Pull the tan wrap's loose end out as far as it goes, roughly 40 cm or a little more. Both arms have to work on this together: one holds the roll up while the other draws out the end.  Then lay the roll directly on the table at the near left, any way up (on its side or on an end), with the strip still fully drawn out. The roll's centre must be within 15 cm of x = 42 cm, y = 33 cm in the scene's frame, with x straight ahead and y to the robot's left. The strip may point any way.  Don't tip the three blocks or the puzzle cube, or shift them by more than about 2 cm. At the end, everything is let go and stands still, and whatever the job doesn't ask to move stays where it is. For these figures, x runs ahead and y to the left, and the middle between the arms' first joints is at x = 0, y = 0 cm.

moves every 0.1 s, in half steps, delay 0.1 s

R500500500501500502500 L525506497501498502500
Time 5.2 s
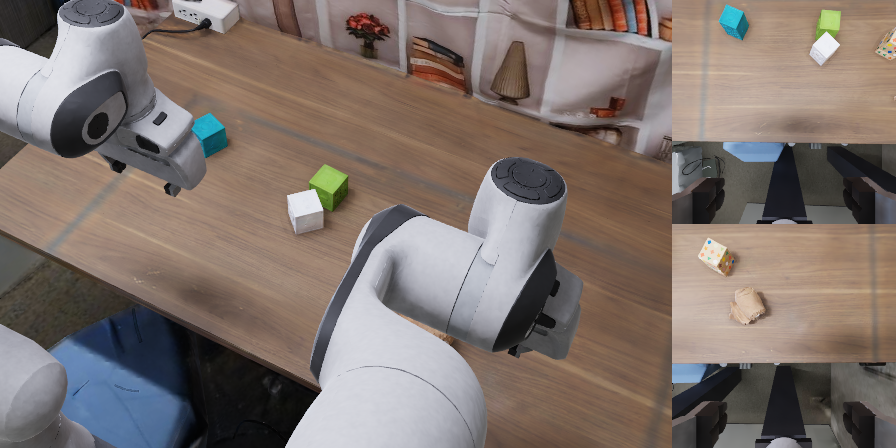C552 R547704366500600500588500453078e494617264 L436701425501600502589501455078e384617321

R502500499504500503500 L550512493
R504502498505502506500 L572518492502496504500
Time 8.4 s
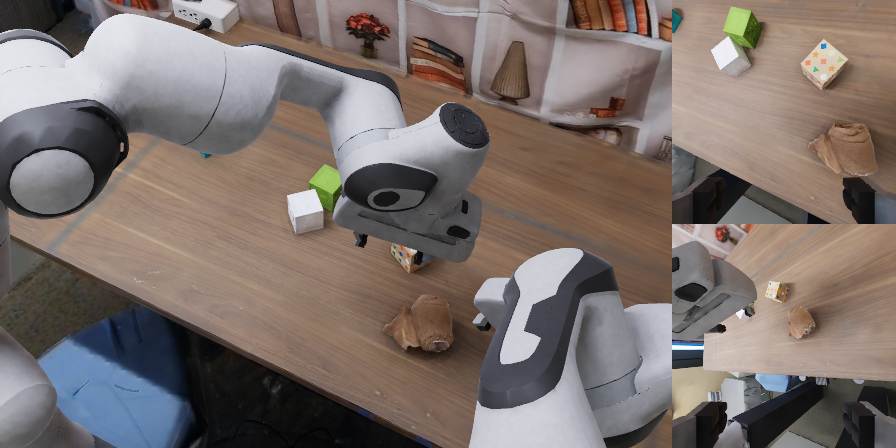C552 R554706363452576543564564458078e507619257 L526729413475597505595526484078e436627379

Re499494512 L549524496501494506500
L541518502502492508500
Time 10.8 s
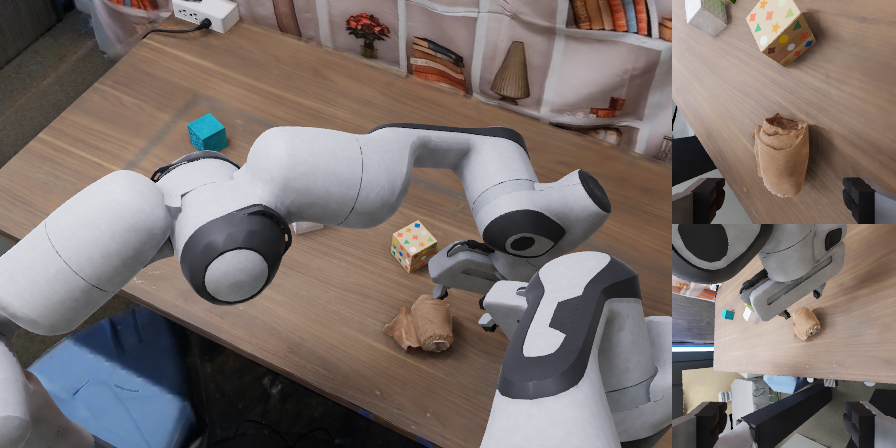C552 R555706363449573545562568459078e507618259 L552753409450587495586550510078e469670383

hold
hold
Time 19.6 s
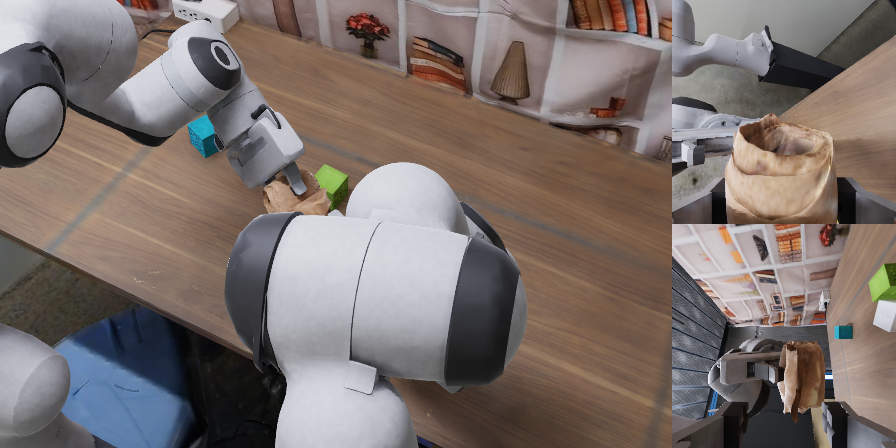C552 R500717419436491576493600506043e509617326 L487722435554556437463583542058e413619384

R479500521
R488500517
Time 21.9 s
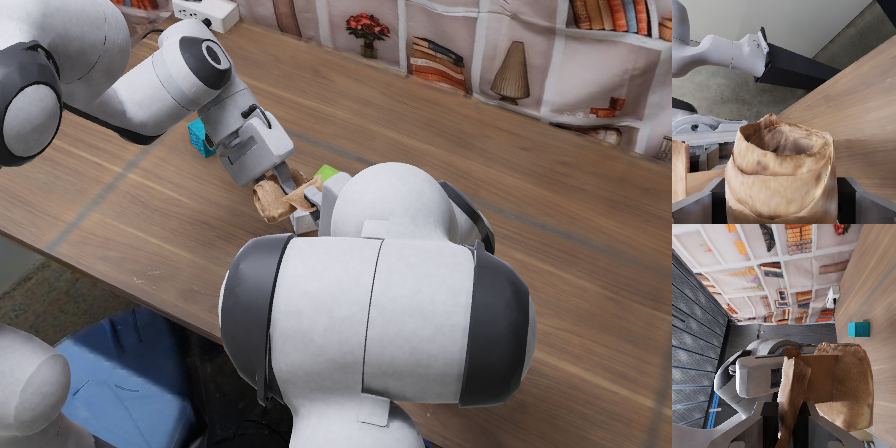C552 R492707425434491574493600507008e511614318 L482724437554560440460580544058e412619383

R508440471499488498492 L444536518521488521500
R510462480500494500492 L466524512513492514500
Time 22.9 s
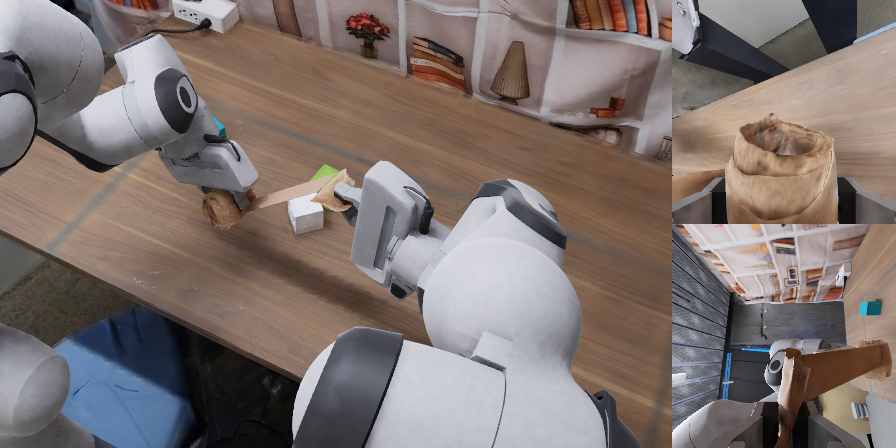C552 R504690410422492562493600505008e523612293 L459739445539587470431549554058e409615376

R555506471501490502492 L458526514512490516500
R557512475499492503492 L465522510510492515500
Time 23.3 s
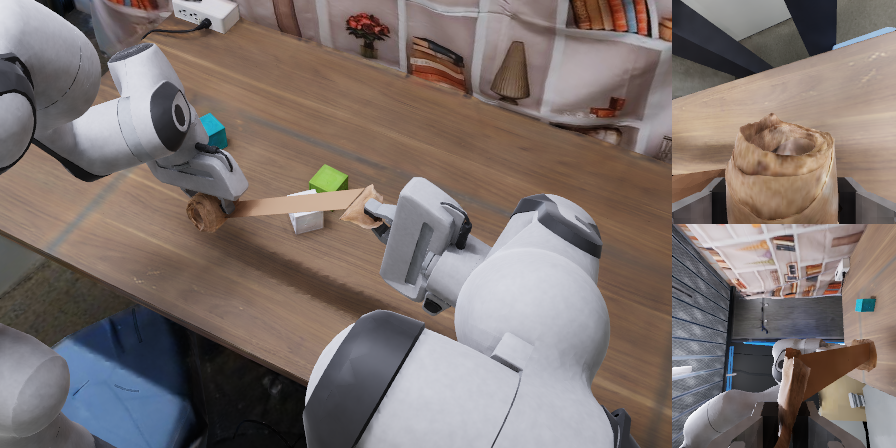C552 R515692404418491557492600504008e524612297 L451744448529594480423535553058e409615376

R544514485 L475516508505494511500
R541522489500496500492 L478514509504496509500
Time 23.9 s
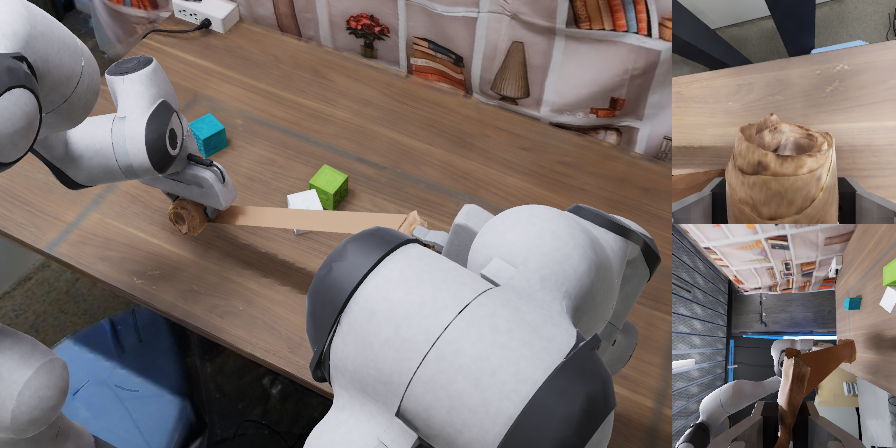C552 R529699399415491552492600504008e522614313 L444749450519597488416523550058e409616378

R519512497 L491504504502498504500
R521516497 L491506504502498504500
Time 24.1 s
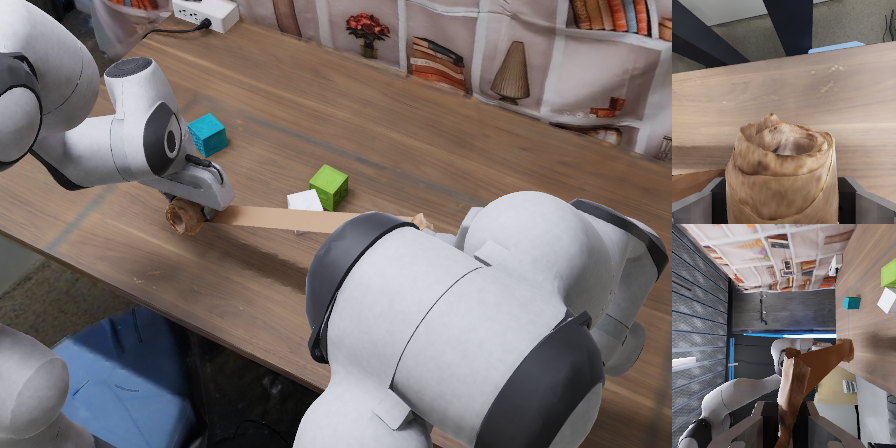C552 R530700399414491551491600504008e522615317 L442749451518598489416521549058e409616378

R523518498500498500492 L489508505503498505500
R520514499 L490506503
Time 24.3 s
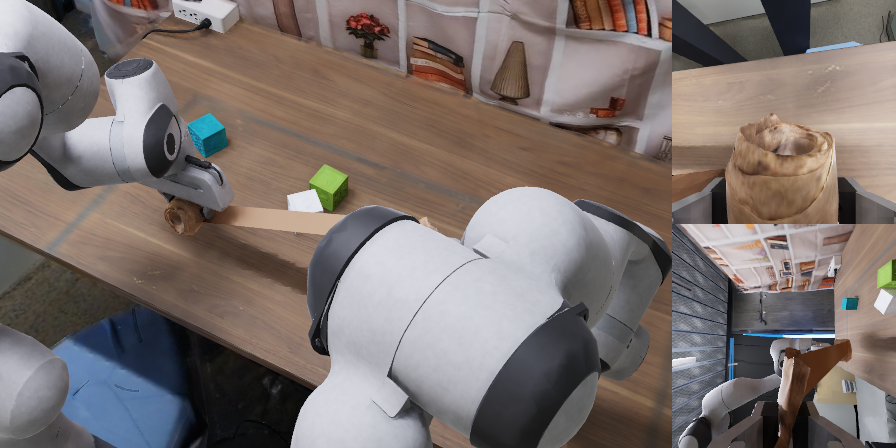C552 R533701398414490551491600504008e522616320 L441750451516598491415519549058e409616378

R515512499e506508522 L495502503502498504500
R517508498499498498492 L491504504
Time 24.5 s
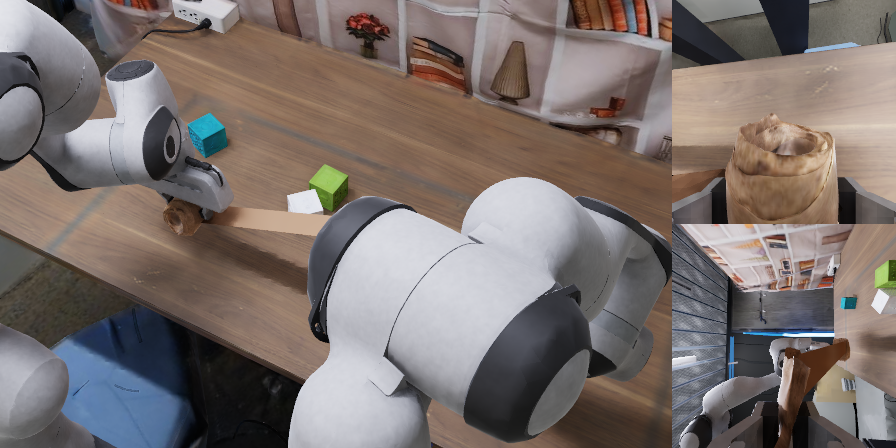C552 R533702398414490550491600504008e522617323 L441751451516598491415518549058e409616379

R521510497 L489504505500498504500
R521508498 L485506505
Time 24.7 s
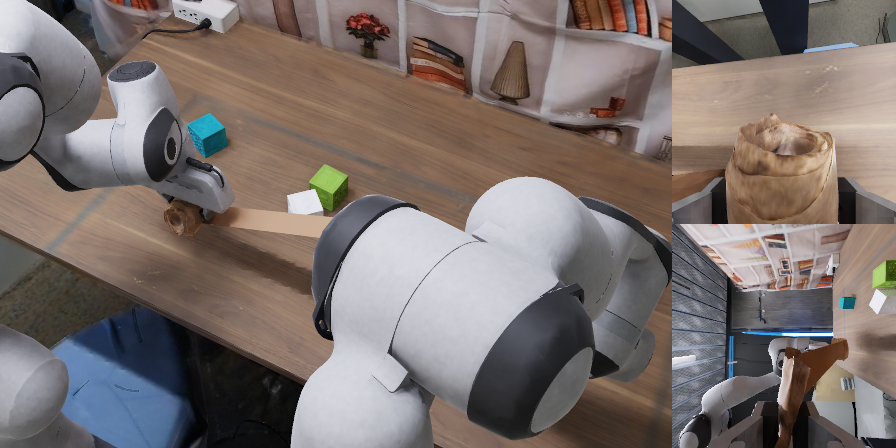C552 R534704398413491549492600503008e522618324 L441751451515599492414517549058e410616379

R519506497 L484506508
R517500498 L486504507
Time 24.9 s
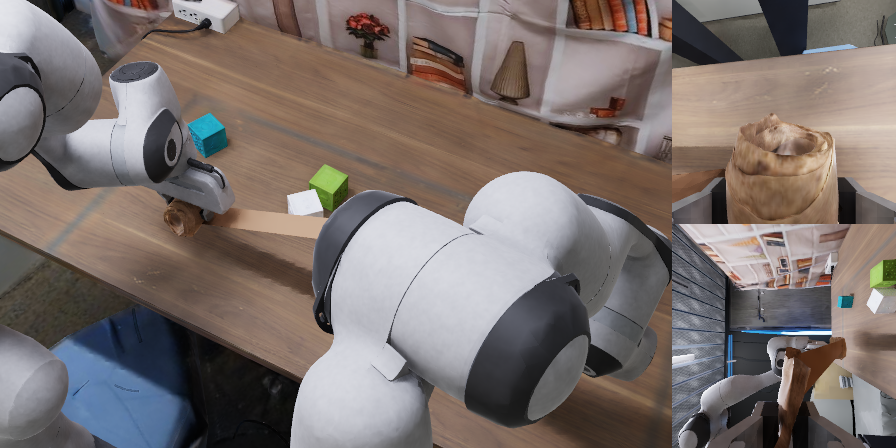C552 R534704398413491548492600503008e522618325 L441751451514599492414516548058e410617379

R517498498 L487502509
R517498498 L486502507
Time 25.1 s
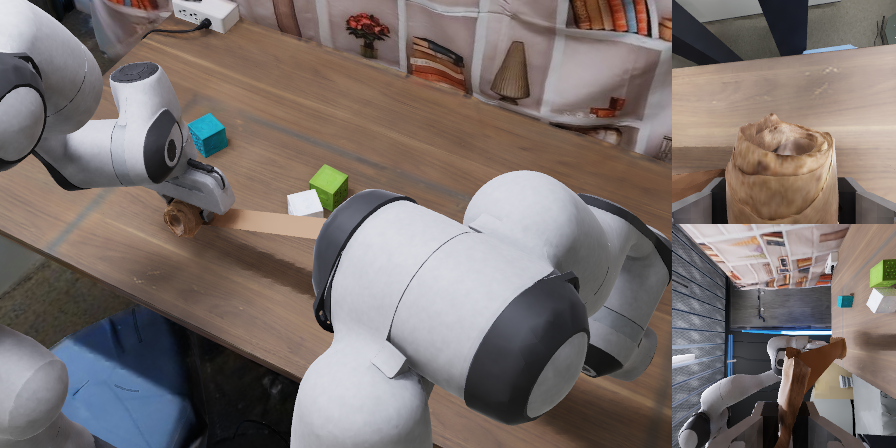C552 R534705398413491548492600503008e522618326 L441751451514599491414516548058e410617379

R517498498 L484502508
R517498498 L484502508
R517498498 L484502508
R517498498 L486502507
R517498498 L486502507
R517498498500502500531 L486502507
R517498498500502500531 L486502507
R514498497500502500525 L487502506
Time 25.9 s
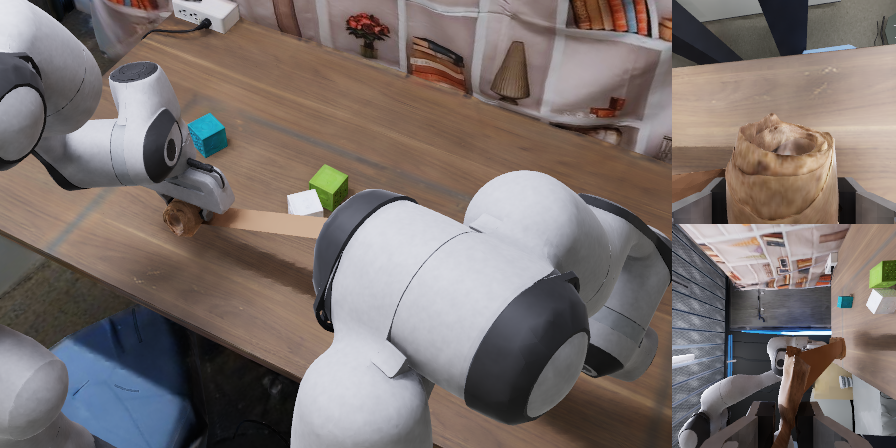C552 R536704398413491549492600504024e523618326 L440751451514599492414516548058e410617379

L504502498
R496502506 L504502500
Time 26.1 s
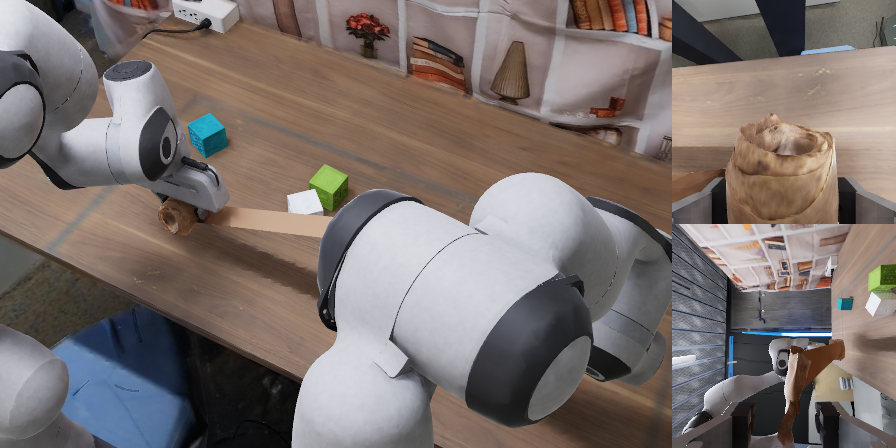C552 R536704397413491549492600504040e523618326 L439751452514599492414516548058e409617379

R504500503
hold
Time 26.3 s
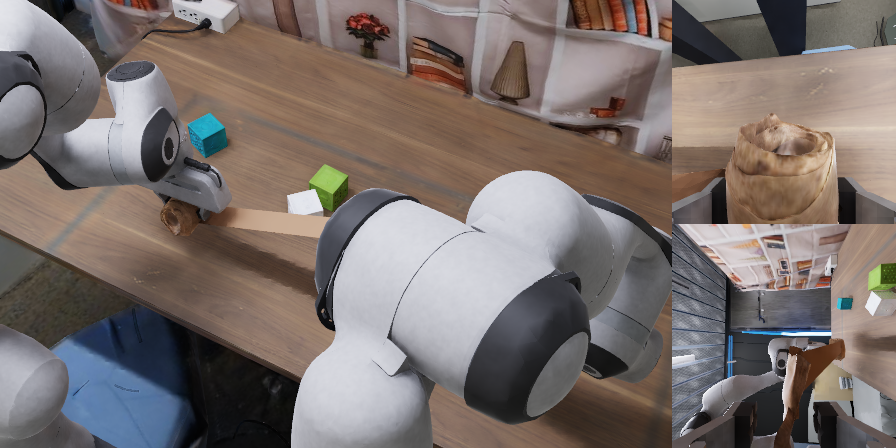C552 R536704398413491549492600504038e523619326 L440751452514599491414516548058e410617379

hold
hold
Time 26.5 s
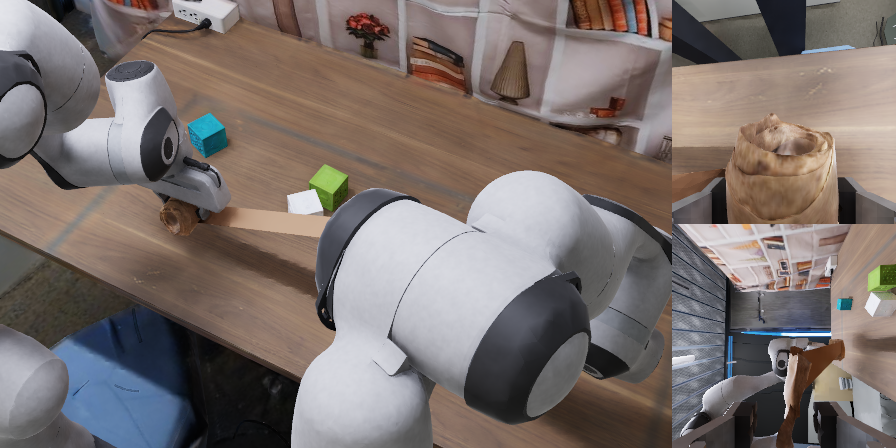C552 R537704398413491549492600504038e523619326 L439751452514599491414516548058e410617379

R517500489500500500512 L489508505
R534502479500500500512 L478516509
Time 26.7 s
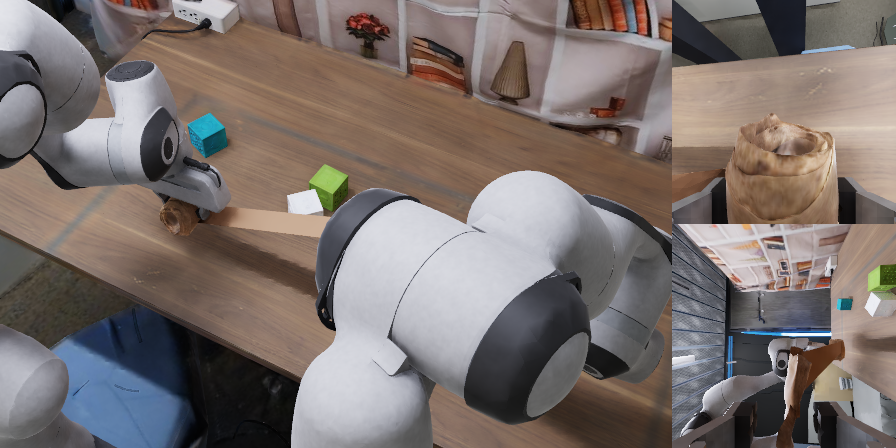C552 R537704398413491549492600503040e523619326 L439752452514599492414516548058e410617380

R556500468500500500507 L470526510505500506500
R559498466 L473528509509500513500
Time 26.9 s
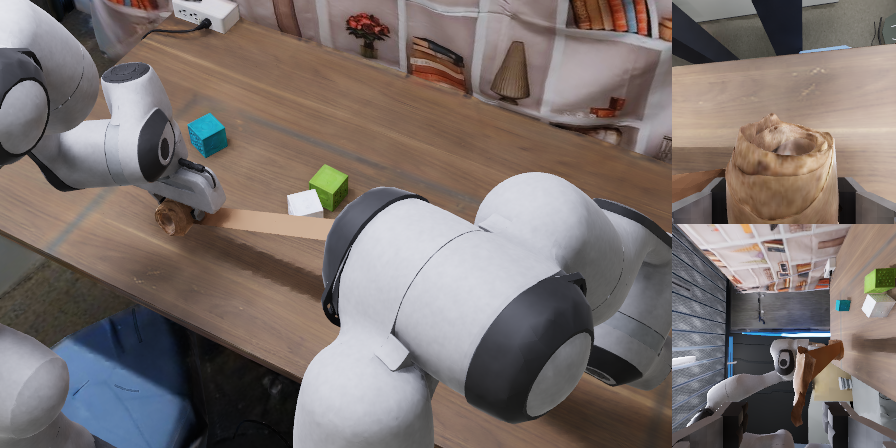C552 R543704394414491550492600503050e525620328 L435754454512599493414514548058e410618382

R542496477 L483522502509498513500
R539494479 L487522500508498516500
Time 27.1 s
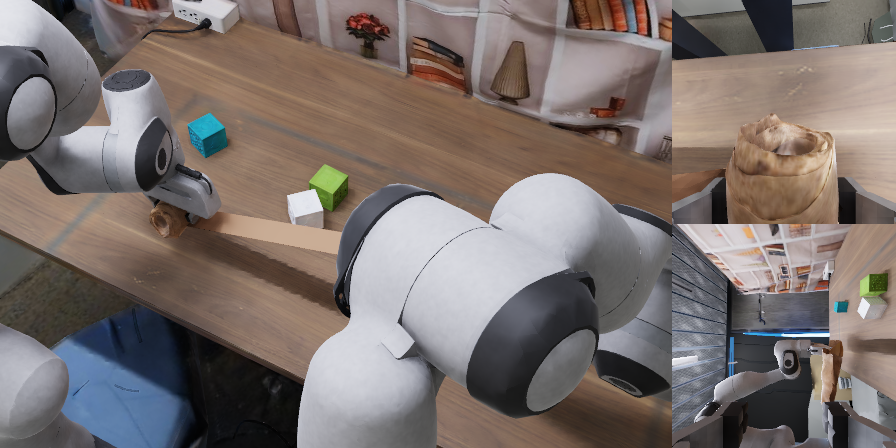C552 R548704392414491550492600503050e526621329 L434757454508600495413509548058e411619383

R536492478 L484524499510500520500
R541492475 L488528497511500522500
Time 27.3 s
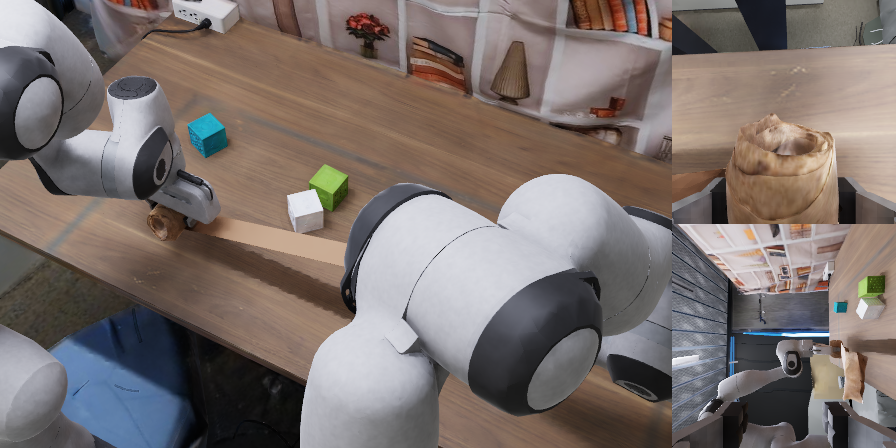C552 R551703390414491550492600503050e528621330 L432759454502600498413503549058e412619384

R531492482 L492528497511500519500
R520496490 L492524497511500519500
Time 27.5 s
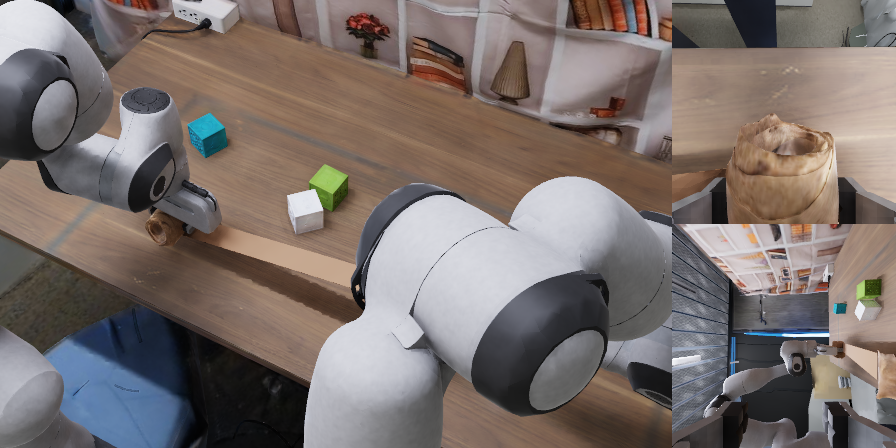C552 R556702387414491550492600503050e529622330 L431763453493600503413492549058e416621386

R516496492 L492520497511498517500
R512498492 L497512499507498510500
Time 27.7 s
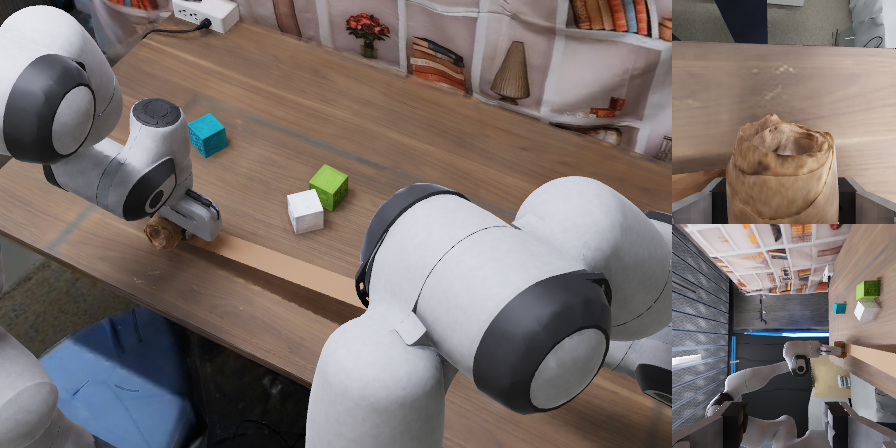C552 R557702386414491549492600503050e530622331 L430765453488599506413487548058e419622387

R505498496 L498510501505500506500
L496510500504500507500
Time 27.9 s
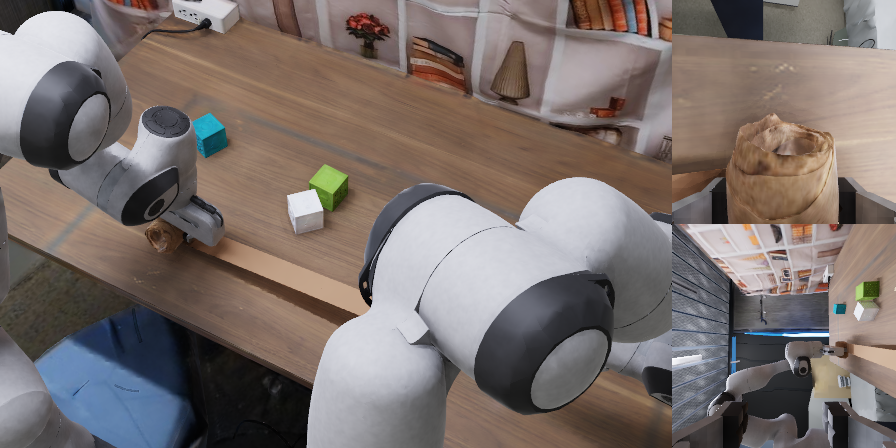C552 R558701386414491550492600503050e530623331 L430766453485598508414482548058e422623387

L497514499504500509500
L502512499505500506500
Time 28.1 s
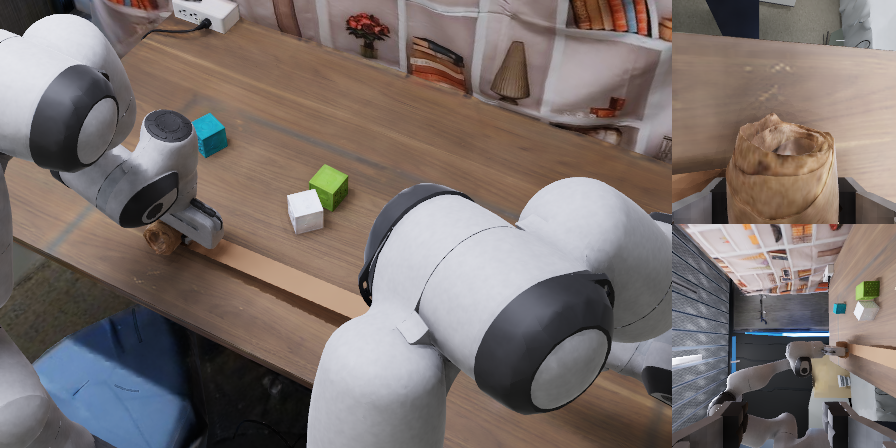C552 R558701386414491549492600503050e530623331 L430767453481598510415479548058e424624387

L499510503504498505500
L498508501
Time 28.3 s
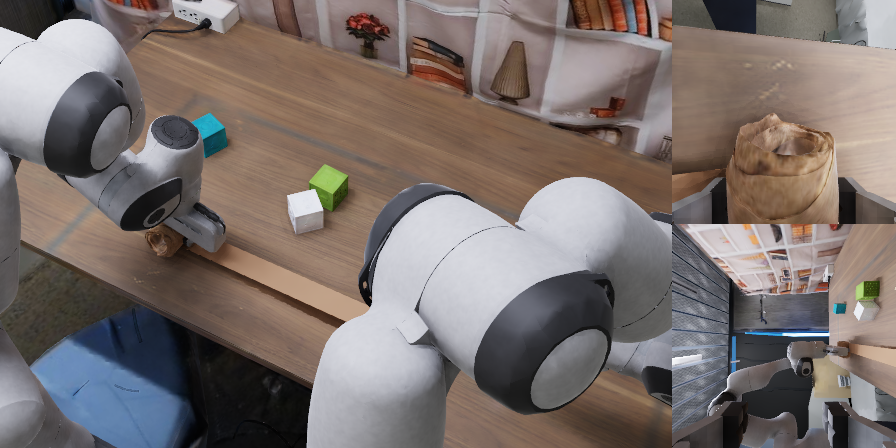C552 R558701386414491549492600503050e530623331 L430769453480597511415477547058e427625387

L498504501
hold
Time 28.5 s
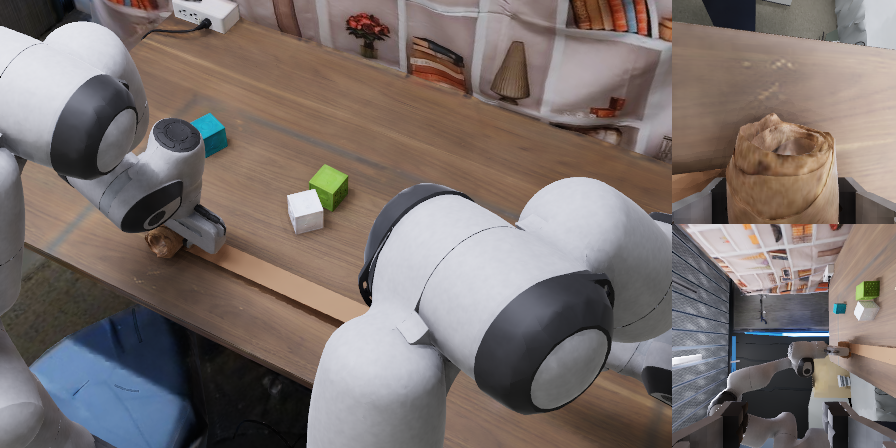C552 R558701386413491549492600503050e530623331 L429769453479597511415477547058e427626387

hold
hold
L500500500501500502518
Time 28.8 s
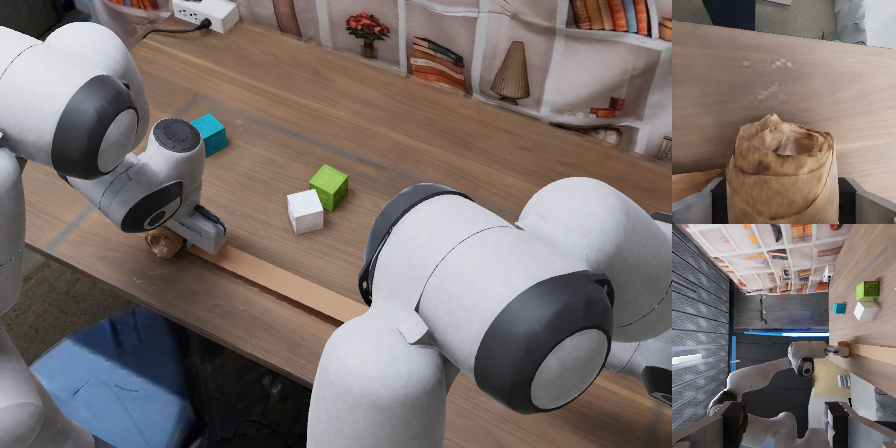C552 R558701386413491549492600503050e530623331 L429769453479597511415476547058e427626387

L500500500501500502518
L502500499501500502512
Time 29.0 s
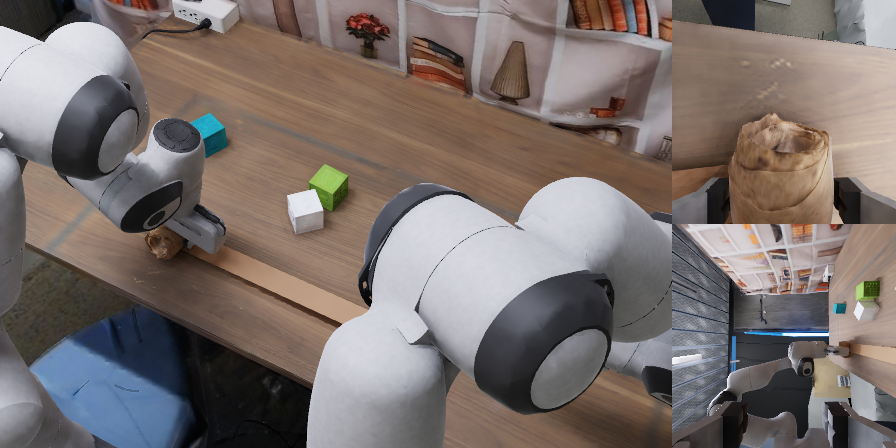C552 R558701386413491549492600503050e530623331 L429769453479597512415476547077e428626387

hold
hold
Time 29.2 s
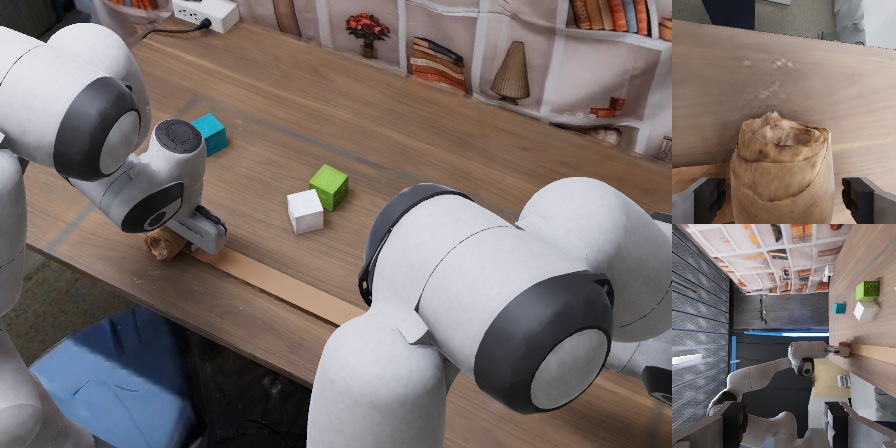C552 R558701386413491549492600503050e530623331 L430769453479597512415476547076e428626387

hold
hold
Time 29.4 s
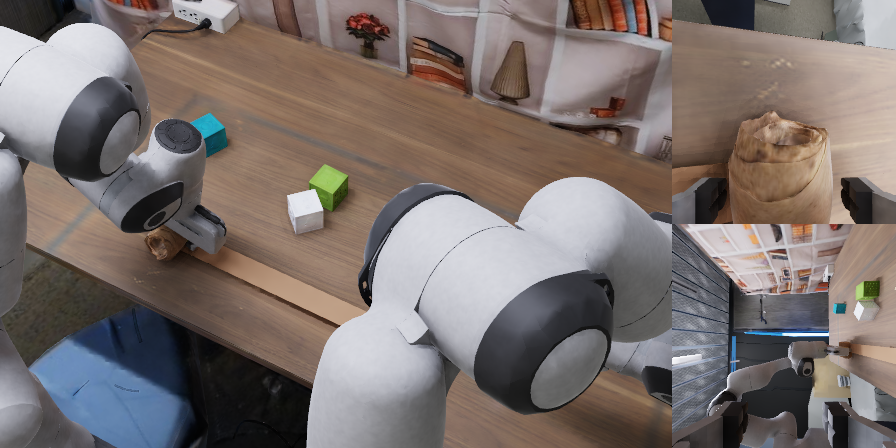C552 R558701386413491549492600503050e530623331 L430769453479597512415476547076e428626387

hold
L504474498
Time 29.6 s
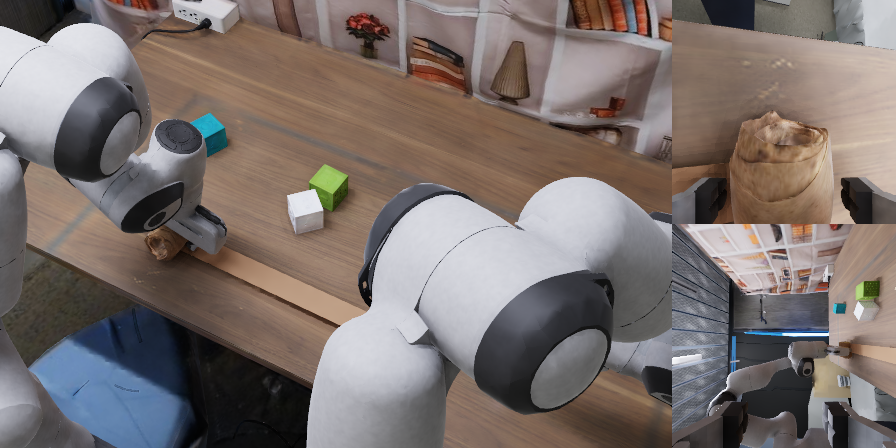C552 R558701386413491549492600503050e530623331 L430769453478597512415475547076e428626387

L509450496
L513416491496500493500
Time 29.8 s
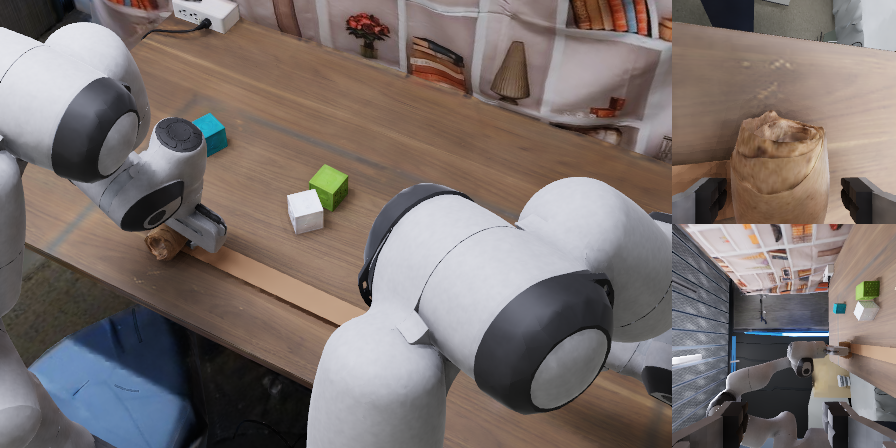C552 R558701386413491549492600503050e530623331 L431765453478597512415475547076e425623383

L510406488491500487500
L503408492489500481500
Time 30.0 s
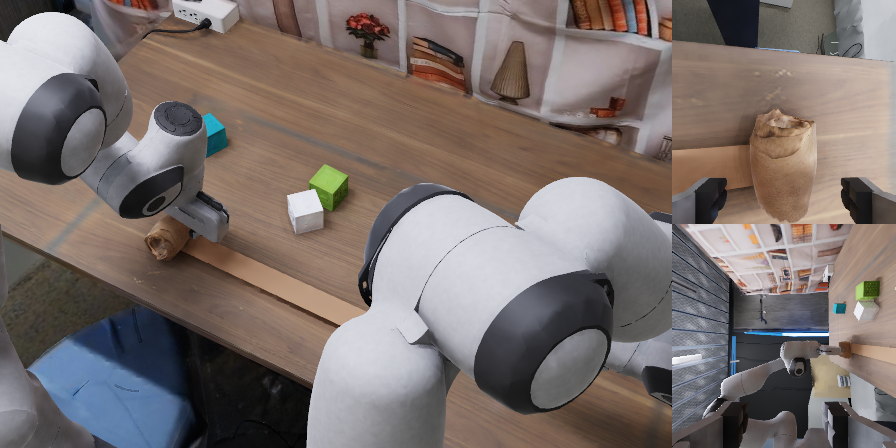C552 R558701386413491549492600503050e530623331 L432757452481598511414478547076e419619379

L504416494487500478500
L506440495489502481500
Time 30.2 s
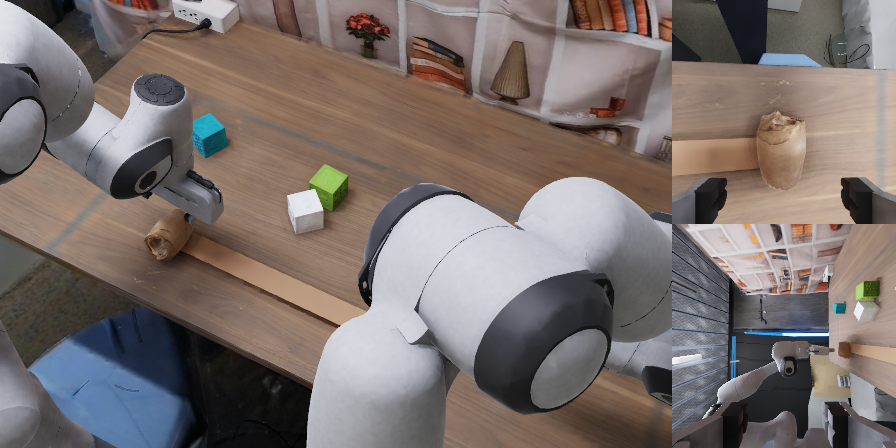C552 R558701386413491549492600503050e530623331 L432747452488599507413487547076e409615373

L503454496490502485500
L502480499495500494500
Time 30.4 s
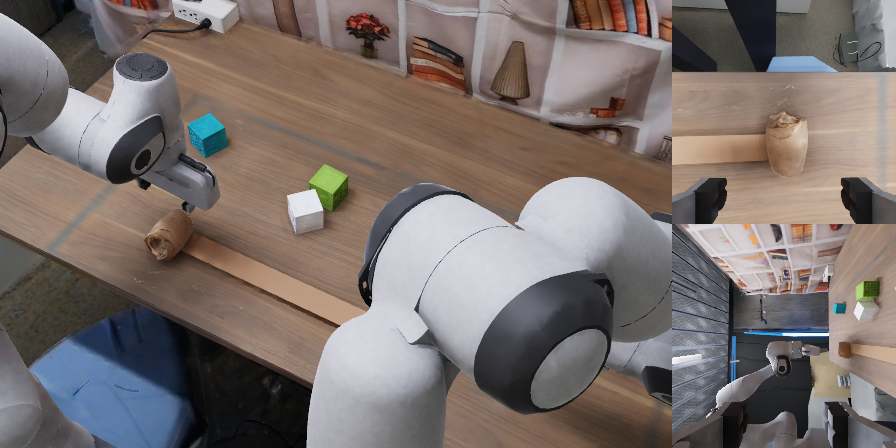C552 R558701386413491549492600503050e530623331 L432740451496600502413495548076e403613368

L502494499
hold
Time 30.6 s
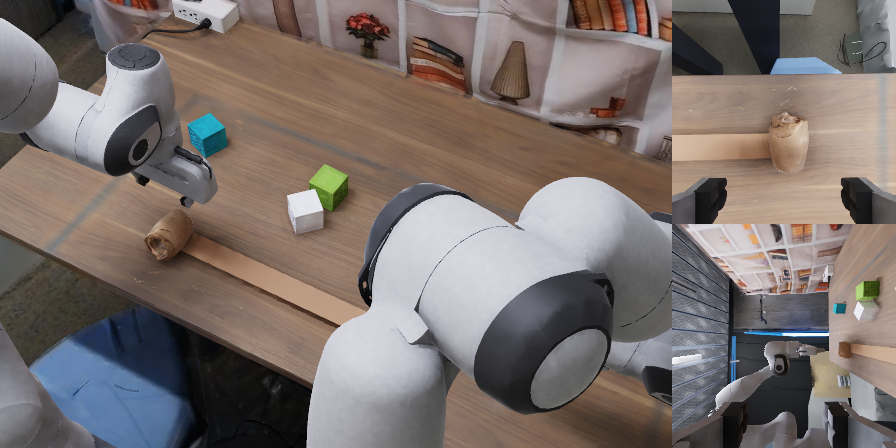C552 R558701386413491549492600503050e530623331 L432740451496600501412496548076e402612368

hold
hold
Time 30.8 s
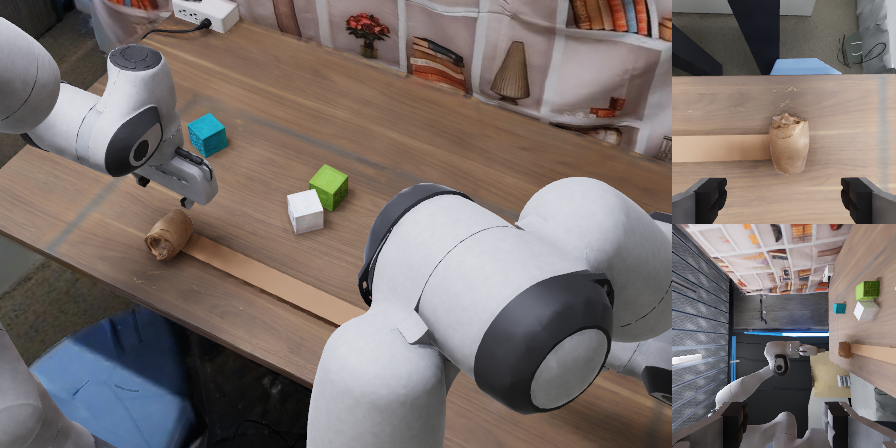C552 R558701386413491549492600503050e530623331 L432740451496600501412496548076e402612368

hold
hold
